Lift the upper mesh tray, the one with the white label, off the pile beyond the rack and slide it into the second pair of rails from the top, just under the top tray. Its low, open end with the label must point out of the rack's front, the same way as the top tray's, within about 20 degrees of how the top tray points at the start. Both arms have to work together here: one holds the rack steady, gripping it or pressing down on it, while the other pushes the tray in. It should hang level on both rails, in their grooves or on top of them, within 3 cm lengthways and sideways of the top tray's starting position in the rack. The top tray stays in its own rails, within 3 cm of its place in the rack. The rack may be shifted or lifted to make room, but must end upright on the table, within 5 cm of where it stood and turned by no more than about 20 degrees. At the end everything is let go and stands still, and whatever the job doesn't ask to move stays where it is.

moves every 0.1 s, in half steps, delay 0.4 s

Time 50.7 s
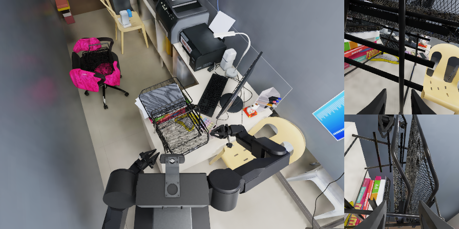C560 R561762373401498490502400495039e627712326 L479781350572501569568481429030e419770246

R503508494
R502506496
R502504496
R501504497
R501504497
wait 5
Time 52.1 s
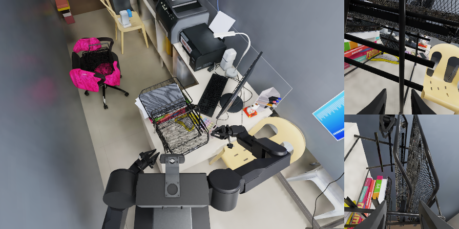C560 R562763373400499491501400496039e628712326 L479781350572501569568481429030e419770246

hold
hold
hold
hold
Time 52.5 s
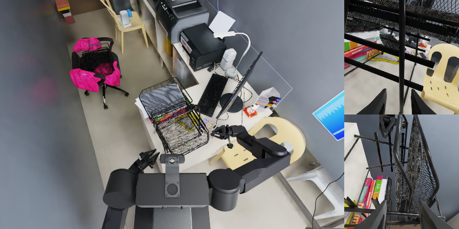C560 R562763373400499491501400496039e628712326 L479781350572501569568481429030e419770246

hold
hold
hold
hold
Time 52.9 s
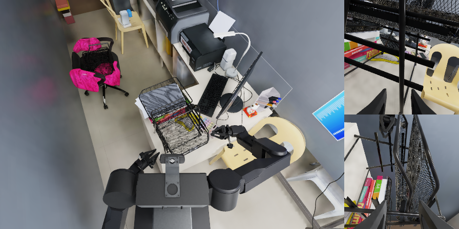C560 R562763373400499491501400496039e628712326 L479781350572501569568481429030e419770246

done
